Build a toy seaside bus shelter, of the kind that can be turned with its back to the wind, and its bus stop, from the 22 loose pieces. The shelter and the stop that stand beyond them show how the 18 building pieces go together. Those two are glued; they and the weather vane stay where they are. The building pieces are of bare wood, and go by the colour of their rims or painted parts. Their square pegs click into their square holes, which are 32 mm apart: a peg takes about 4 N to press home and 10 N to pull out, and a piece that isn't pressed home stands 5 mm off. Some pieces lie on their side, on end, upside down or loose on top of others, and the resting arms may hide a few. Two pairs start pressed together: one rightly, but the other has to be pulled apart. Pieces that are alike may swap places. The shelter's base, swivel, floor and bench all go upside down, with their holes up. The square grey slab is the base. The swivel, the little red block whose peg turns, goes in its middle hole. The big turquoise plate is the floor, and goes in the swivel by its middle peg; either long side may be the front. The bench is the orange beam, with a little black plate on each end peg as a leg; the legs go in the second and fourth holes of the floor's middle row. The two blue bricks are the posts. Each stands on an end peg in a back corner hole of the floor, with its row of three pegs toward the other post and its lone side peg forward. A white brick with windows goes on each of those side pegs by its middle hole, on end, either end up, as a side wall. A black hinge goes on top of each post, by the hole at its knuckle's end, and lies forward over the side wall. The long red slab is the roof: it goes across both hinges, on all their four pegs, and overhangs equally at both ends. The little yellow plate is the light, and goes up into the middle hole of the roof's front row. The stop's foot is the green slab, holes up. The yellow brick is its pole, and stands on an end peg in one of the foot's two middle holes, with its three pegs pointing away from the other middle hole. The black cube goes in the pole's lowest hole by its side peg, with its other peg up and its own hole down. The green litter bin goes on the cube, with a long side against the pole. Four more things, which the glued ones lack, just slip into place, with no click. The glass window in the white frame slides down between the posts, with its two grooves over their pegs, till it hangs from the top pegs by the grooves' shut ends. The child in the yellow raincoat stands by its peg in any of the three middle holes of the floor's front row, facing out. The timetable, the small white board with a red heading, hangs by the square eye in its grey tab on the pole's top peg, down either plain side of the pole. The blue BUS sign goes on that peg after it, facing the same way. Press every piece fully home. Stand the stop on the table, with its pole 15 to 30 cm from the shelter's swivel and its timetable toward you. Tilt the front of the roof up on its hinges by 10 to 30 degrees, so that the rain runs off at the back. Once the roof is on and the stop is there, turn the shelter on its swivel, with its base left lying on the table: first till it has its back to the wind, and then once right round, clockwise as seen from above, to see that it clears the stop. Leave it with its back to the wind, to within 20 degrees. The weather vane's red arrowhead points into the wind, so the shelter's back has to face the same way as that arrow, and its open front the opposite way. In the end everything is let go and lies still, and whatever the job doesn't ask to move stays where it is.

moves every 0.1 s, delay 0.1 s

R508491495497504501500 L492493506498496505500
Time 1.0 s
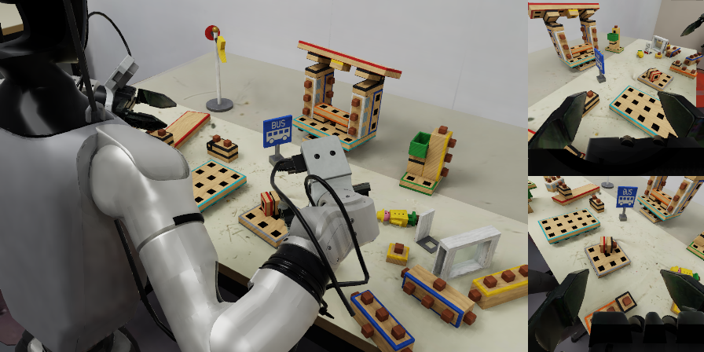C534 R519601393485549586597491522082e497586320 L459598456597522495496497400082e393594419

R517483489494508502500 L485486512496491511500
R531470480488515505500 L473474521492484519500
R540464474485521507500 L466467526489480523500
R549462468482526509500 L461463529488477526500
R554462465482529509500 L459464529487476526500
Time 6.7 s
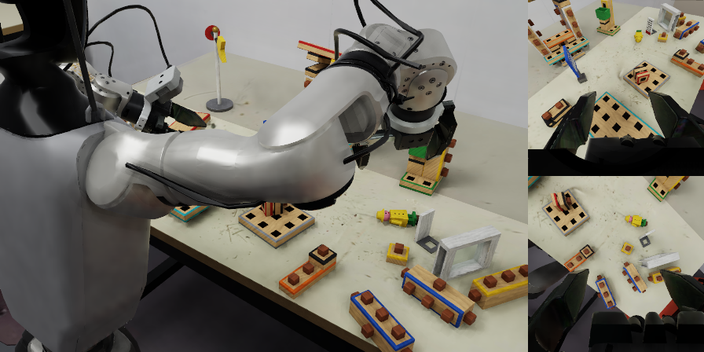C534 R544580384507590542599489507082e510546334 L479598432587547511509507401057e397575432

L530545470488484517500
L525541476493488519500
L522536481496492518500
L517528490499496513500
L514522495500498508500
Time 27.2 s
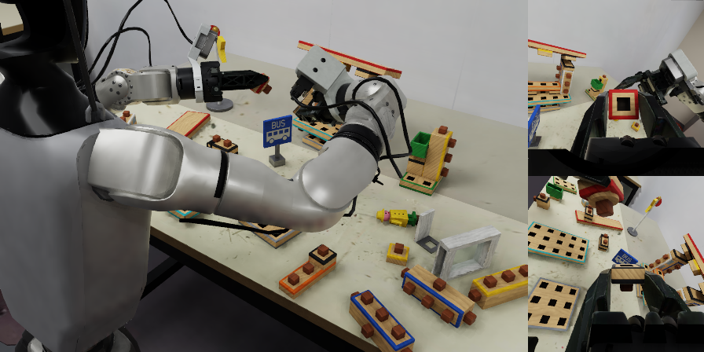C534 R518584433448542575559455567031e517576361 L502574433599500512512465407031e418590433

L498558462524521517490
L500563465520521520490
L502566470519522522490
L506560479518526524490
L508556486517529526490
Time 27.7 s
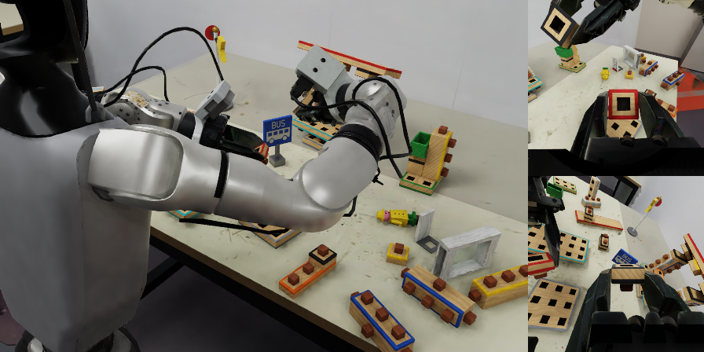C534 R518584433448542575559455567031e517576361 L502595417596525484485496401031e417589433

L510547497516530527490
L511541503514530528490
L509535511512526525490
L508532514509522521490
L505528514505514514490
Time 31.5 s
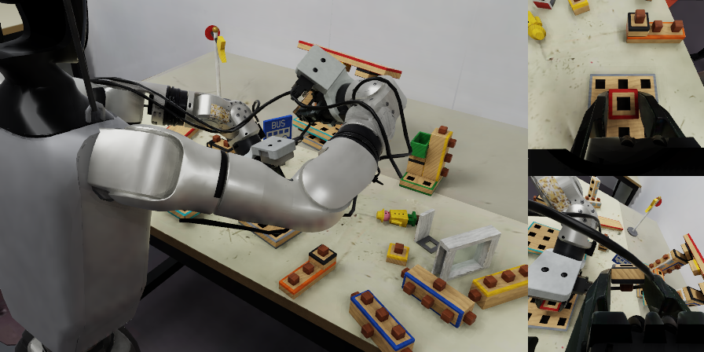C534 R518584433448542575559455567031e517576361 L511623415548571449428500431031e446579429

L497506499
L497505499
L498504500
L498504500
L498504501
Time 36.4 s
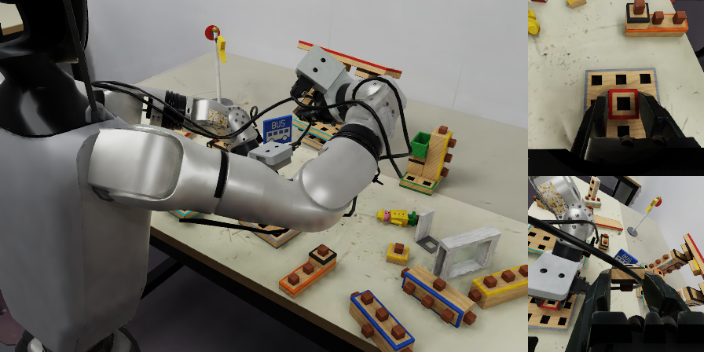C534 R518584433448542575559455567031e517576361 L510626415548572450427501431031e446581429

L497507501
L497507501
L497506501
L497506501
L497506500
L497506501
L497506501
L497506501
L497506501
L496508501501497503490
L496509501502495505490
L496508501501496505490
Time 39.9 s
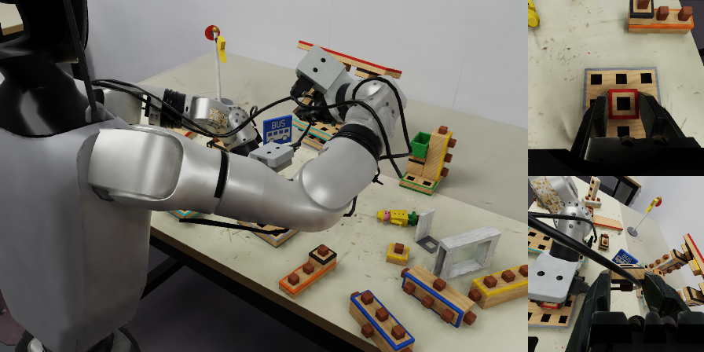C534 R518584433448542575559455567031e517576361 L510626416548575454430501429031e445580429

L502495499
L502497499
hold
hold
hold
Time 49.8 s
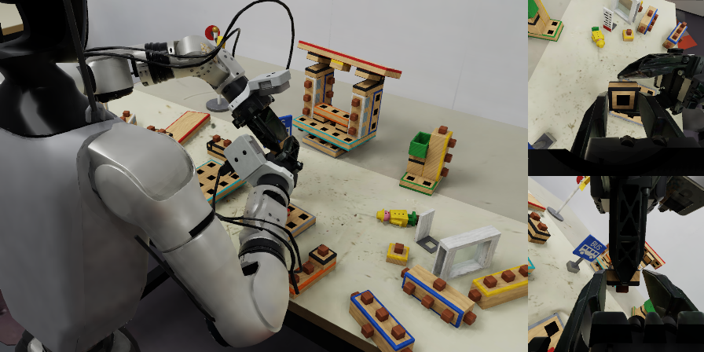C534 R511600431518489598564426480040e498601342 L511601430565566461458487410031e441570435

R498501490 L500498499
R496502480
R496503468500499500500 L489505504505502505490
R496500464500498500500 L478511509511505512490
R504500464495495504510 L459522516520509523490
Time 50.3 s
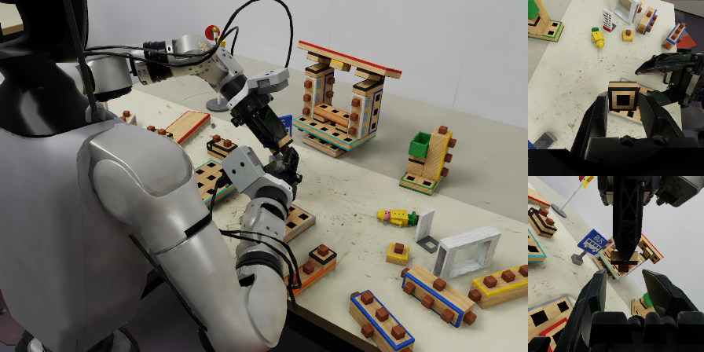C534 R510602425519491598564426481040e497600336 L511600430565565461458487410031e440570436

R511499467491492507510 L448527520526513529490
R514499473491492508505 L440532524529514533490
R512499478493494507500 L439532526529514534490
R509499487497498505500 L447530524526511530490
R505500494499500503500 L454527522523509525490
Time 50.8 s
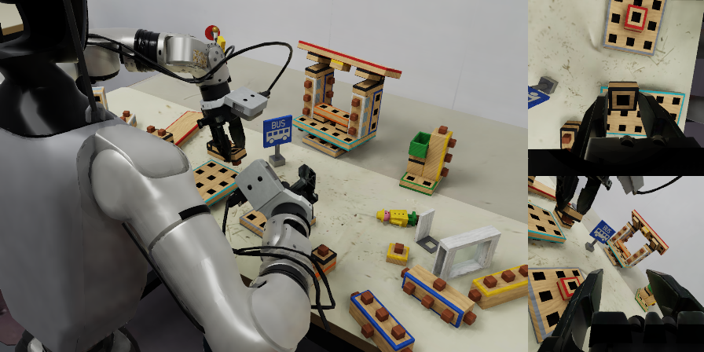C534 R514603410509504600570429496049e500588324 L488611439523596484443500418031e437562438

R503501498 L471525516515506516490
R503503498 L483523511509503509490
R503502498 L494515507505501503490
R502502498 L497507506503500501490
R502502498 L499502506
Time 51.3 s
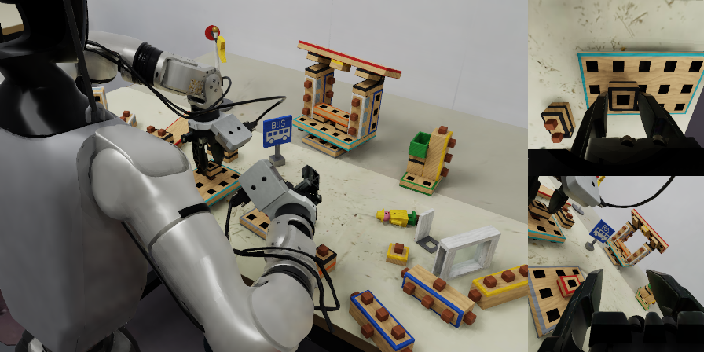C534 R514603410509504600571430496049e500587323 L479620442504600498436501423031e437563438

R501501499 L499501505
L498501505
L498501504
L499501503
L499501502
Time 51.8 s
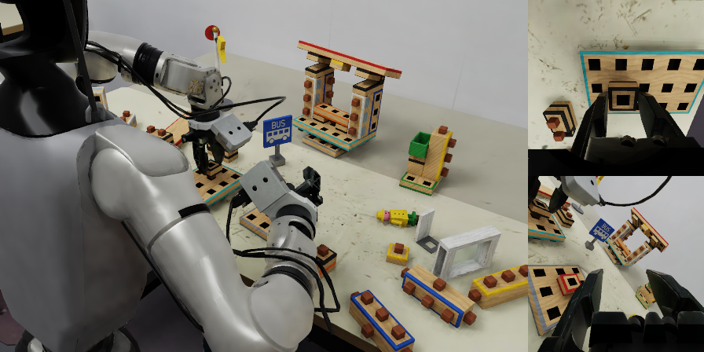C534 R515603409509504599572430496049e500587323 L479621443504600499436502423031e437563438

hold
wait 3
L500501499500501499490
hold
L501501499
L502501500
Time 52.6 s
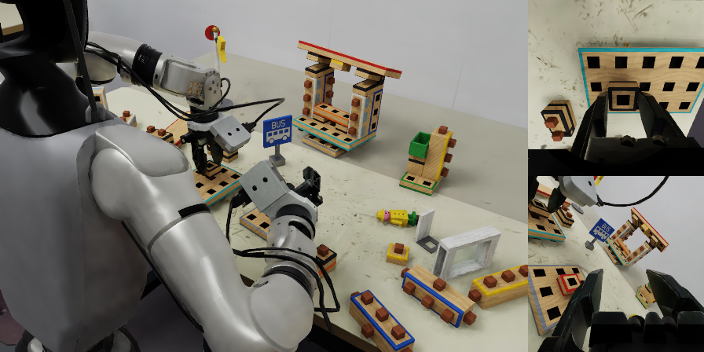C534 R515603409509504599572430496049e500587323 L478621443503600499436502423031e436564438

L501502500
L501502500
L501502500
L501503500
L500503499
L500503499
L500503499
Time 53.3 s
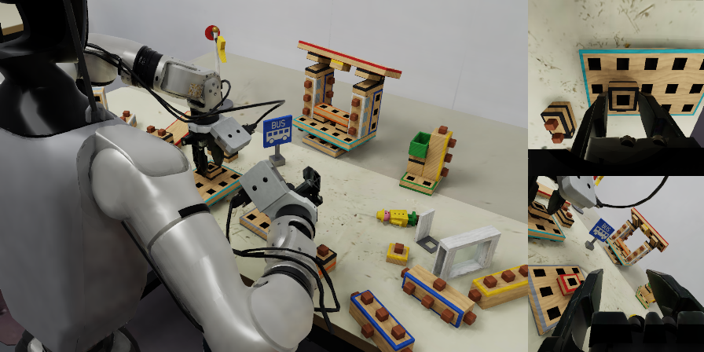C534 R515603409509504599572430496049e500587323 L478622443504600500436502423031e437564438

L501502499
hold
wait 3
L500503499
L499506499
L498508498
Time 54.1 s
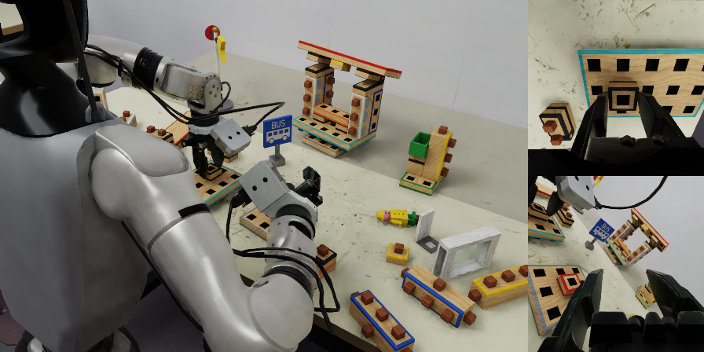C534 R515603409509504599572430496049e500587323 L478623443504600500436502423031e437565438

L498509498
L498506499
L498505499
L498505498
L498505499
L498505499
L498505499
L498505499
L498505499
L498505498
L498505498
L498505499
L498505499
L498505499
L499503499
L500500500
L500501499500500500514
L500501499500500500514
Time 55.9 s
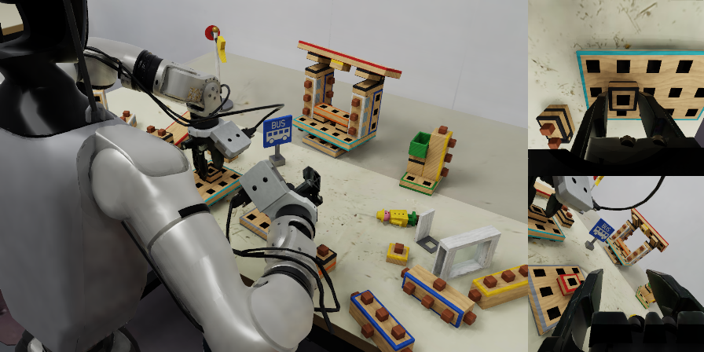C534 R515603409509504599572430496049e500587323 L478624443505600500436503423031e436566438

L500501499500500500512
hold
hold
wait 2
R505497498503506506500 L500488500
R510493495506511512500 L499476500
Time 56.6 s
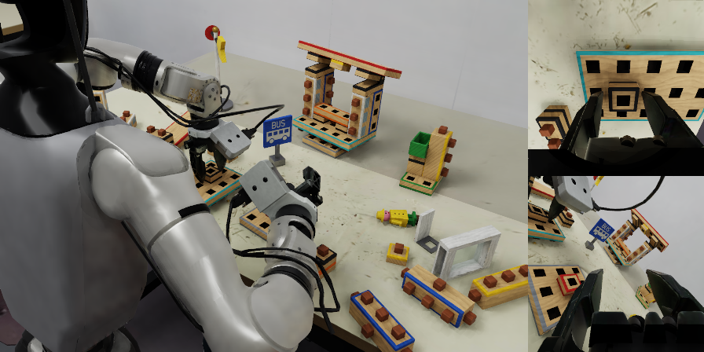C534 R515603409509504599572430496049e500587323 L478624443505600500436503423044e436566438

R518493489509521522500 L495466504500500499500
R523495484510528528500 L490463507500499497500
R523507476506533534500 L479465515502498495500
R521517470503534536500 L471468522503498493500
R511529466497533536500 L466469526504498492506
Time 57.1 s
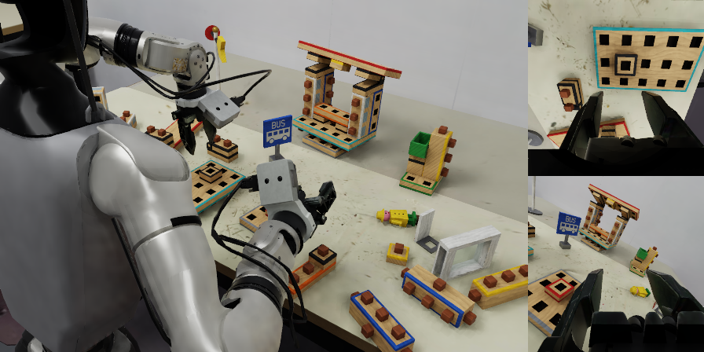C534 R523603402545505589584464460049e492590319 L472610449509600503439508421044e428557439

R502535464493531535500 L466468528504499491506
R491536466490524531500 L471471525505500492500
R485535469489519527500 L475474522504501493500
R490528483492512518500 L482480517504501495500
R497523495494508512500 L486483515503500496500
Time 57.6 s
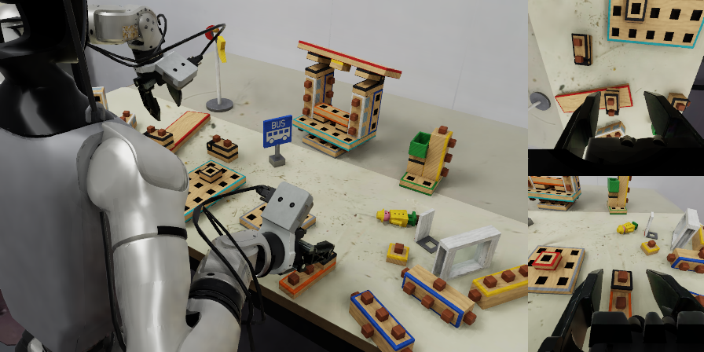C534 R522617387566540563570495429049e483592316 L457598461519598510444519419049e409552438

R501514500497504506500 L494490508502501498500
R499510499498501504500 L498494504
R498505499 L501497501
R498502500 L501497502
R498501500 L501497502
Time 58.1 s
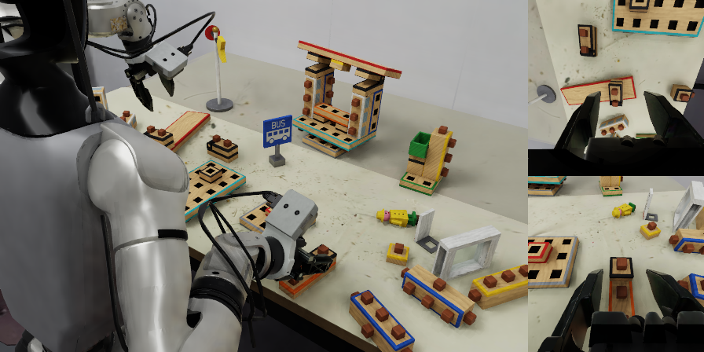C534 R523622387566548558567497426049e483594317 L455596463521597511444521420049e406552437

R498501500 L501497501
R498501500 L501498500
R498501500
hold
hold
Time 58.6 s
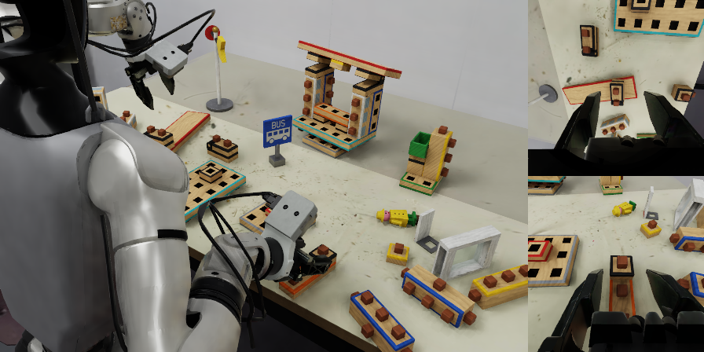C534 R522622387566548558567497426049e483594318 L455595463522597512444522420049e406552437

hold
R505503507
R510507513
R514512514
R514516512
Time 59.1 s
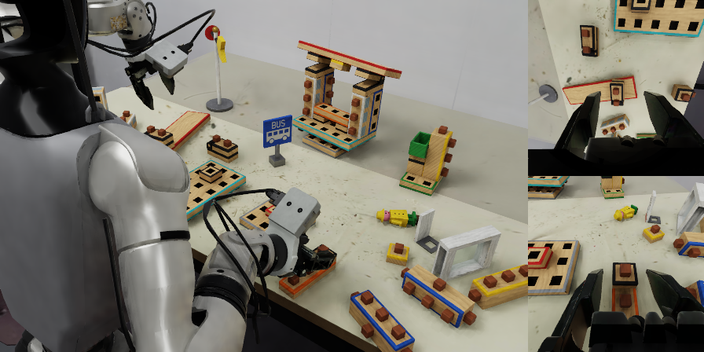C534 R524622389566546559567498426049e484595320 L455595463522597512444522420049e406552437

R511514509
R509511507
R505506503
R503502501
R502500500500500500460
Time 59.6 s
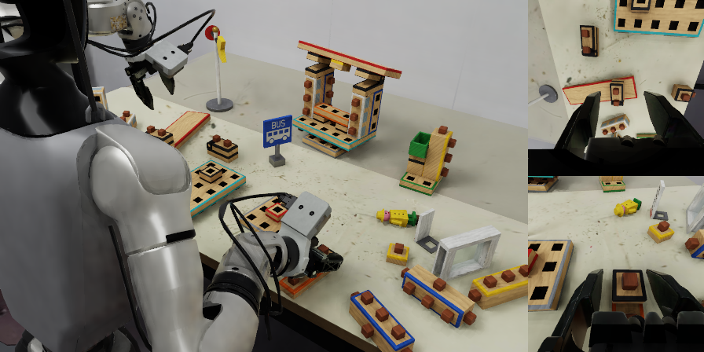C534 R528627393566548558567498426049e487599324 L455595463522597512444522420049e406552437

R502499501500500500460
R502499500500500499465
R502499500500500499470
R502499500500500499470
R502499500500500500470
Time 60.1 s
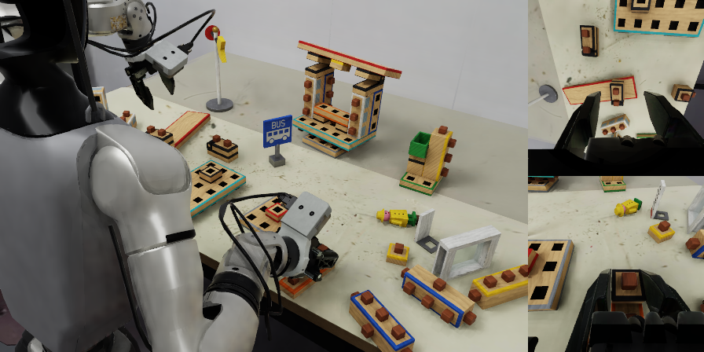C534 R528627393565548558567498426031e487599324 L455595463522597512444522420049e406552437

hold
hold
hold
hold
hold
hold
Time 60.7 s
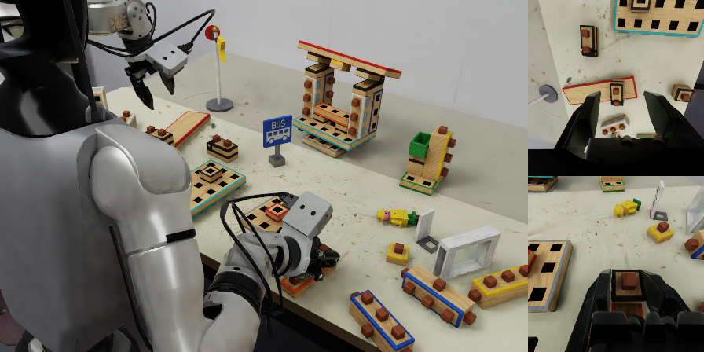C534 R529627393565548558567498426031e487598325 L455595463522597512444522420049e406552437

R502489503499500496490
R505478506498499492490
R514471517495498479490
R520471525492497468490
R520469533490496458490
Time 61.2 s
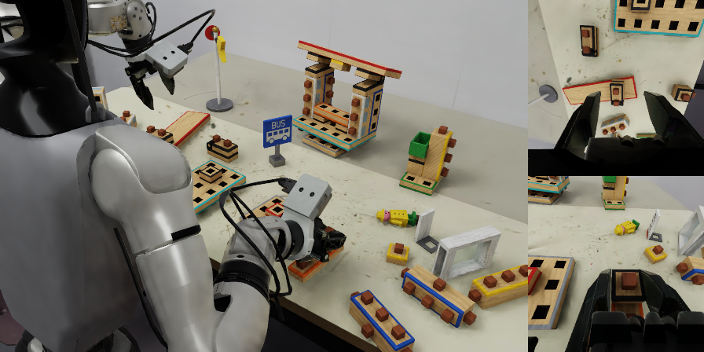C534 R532619398571539559568485428031e491598328 L455595463522597512444522420049e406552437

R516468536490496453490
R506460539492494450490
R498455540494494449490
R486450540498493449490
R477449540500492449490
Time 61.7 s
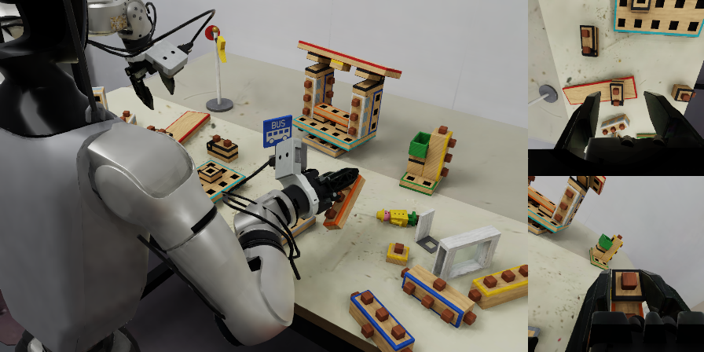C534 R537601416576490564544435438031e501599343 L455595463522597512444522420049e406552437

R466451538502491449490
R459451536503490449490
R450456531505489449490
R444460528506488450490
R438468523507488450490
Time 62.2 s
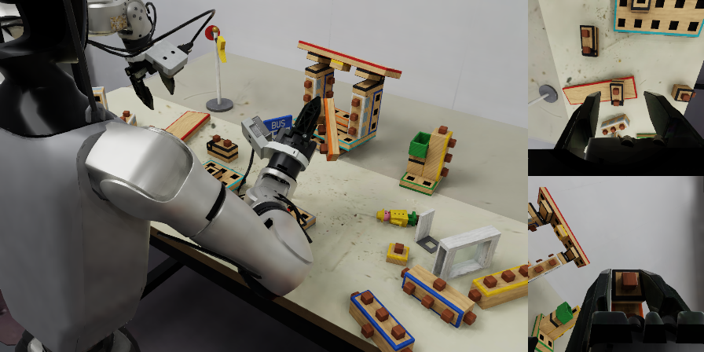C534 R524581431544445571501421439031e507595356 L455595463522597512444522420049e406552437

R435474519507487450490
R434484514508486450490
R434491511508486451490
R438501507508486453490
R442508503508486454490
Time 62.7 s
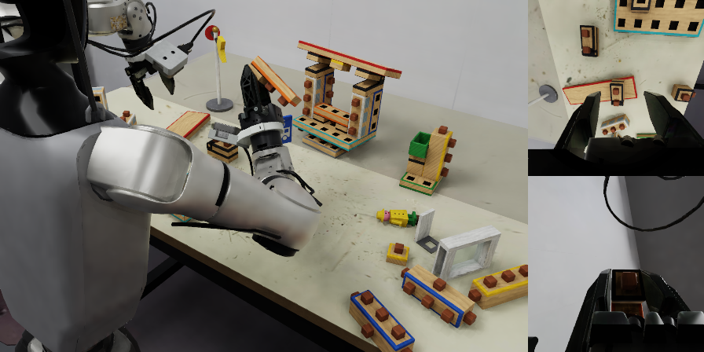C534 R494570440472430565460446426031e510588368 L455595463522597512444522420049e406552437

R454513500507488460490
R463515499506489465490
R474513499504491473490
R481511500504493478490
R490505500503497488490 L506493494494499495500
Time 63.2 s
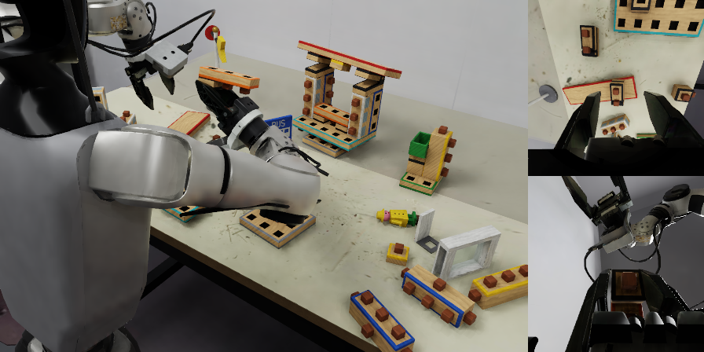C534 R477576440429453552454476414031e510583375 L455595463522597512444522420049e406552437

R496500501502499494490 L512485488487498490500
R500496502 L523474478477497483500
R501495502 L530465471471497478500
R501494503 L536458465465496474500
R501494502 L538454463463496472500
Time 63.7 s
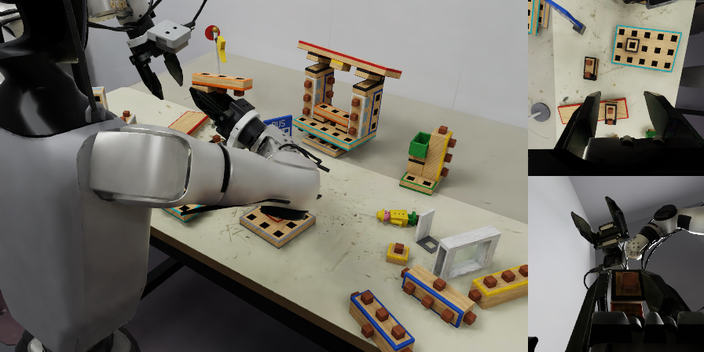C534 R475579440424458550455479413031e510582376 L461588458537593493450513414049e407551437

R501496502 L536455464463496473500
R501497501 L532458467465497475500
R501498501 L529465472471497479500
L527470475476497482500
L523483479484498488500
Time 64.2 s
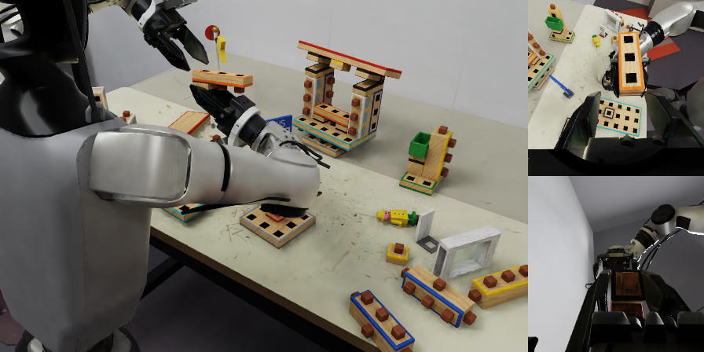C534 R475577440424458549454481413031e510581376 L477569444569556455456484412049e411553438

L519494483490500493500
L511499489495501497500
L505499494
L501499497
L500500497
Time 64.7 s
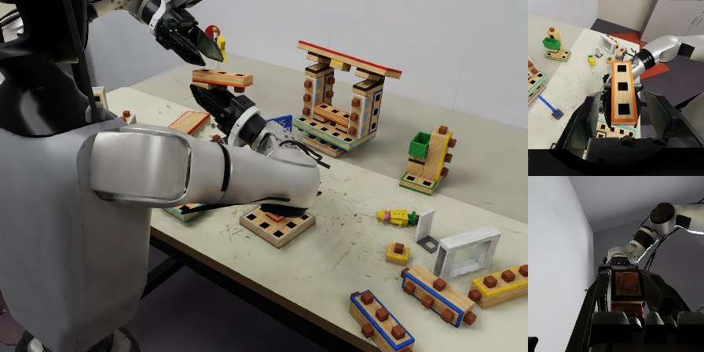C534 R475577440424458549454481413031e510581376 L482566439574545451455478413049e413555439

L500500497
L500500498
hold
hold
hold
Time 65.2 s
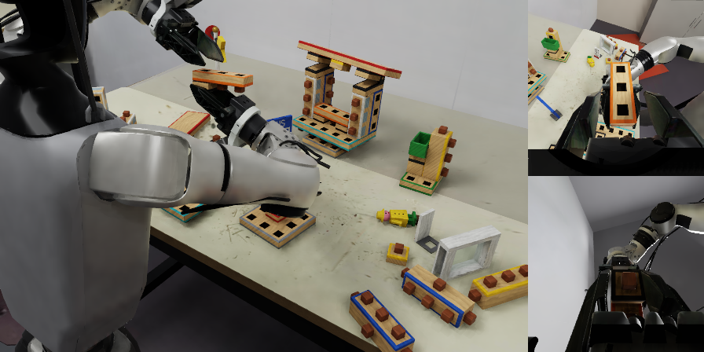C534 R475577440424458549454481413031e510581376 L482566439574545450455478413049e413555439

hold
hold
L507505496
L515509492501499500500
L519511488
L519510487
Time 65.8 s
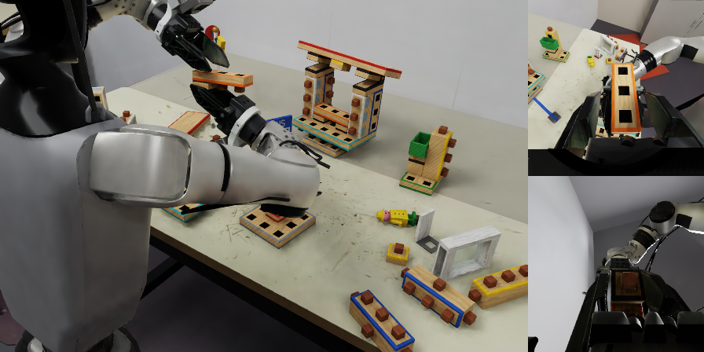C534 R475577440424458549454481413031e510581376 L486569437574545450456477413049e415556440

L515508490
L511506492
L505502496
L502500498
L500499500500500500460
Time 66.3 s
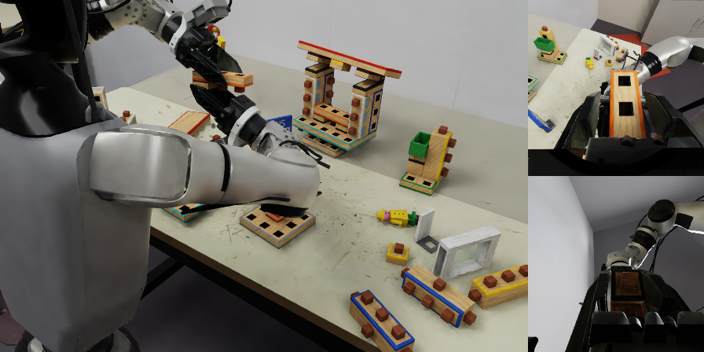C534 R475577440424458549454481413031e510581376 L491572433575545451456478413049e418559440

L500499500500500500460
L500499500500500500465
L500500500500500500469
L500500500500500500469
L500500500500500500469
